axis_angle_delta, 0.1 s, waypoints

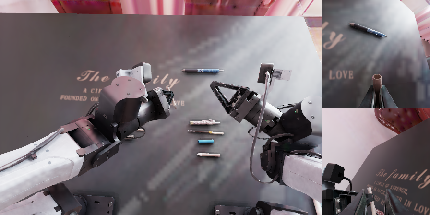R 295 -118 175, 61 79 -1, 51 -41 -75, 21. L 290 1 130, 69 -54 -49, -9 -73 68, 7. Camera 59 -11 557, 41 6 -91, 7 -100 -3

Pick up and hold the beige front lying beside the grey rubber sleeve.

right position: 0.0 0.0 0.0; rotation: 0.50 0.63 -0.59 0.2; gripper: 2.2
left position: 2.7 -2.7 3.6; rotation: -0.96 -0.07 0.27 25.2; gripper: 0.0
